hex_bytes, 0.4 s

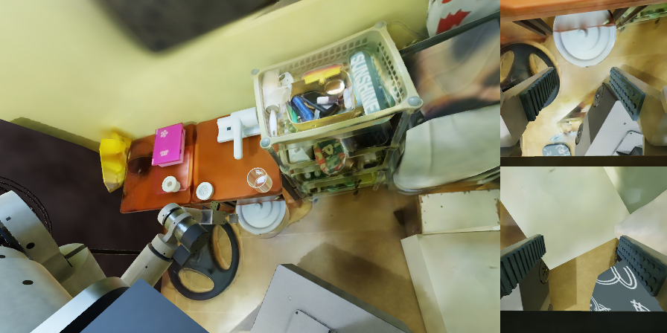R 423 824 -223, 13 98 18, 89 -3 -46, 76. L -372 782 136, 2 99 11, 100 -2 -7, 58. Base. Head 34 74. Camera 636, -32 87 37, 94 35 0

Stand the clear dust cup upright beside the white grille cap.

800800800800800800000AD398D5D684675549D6CC8048017FF800800
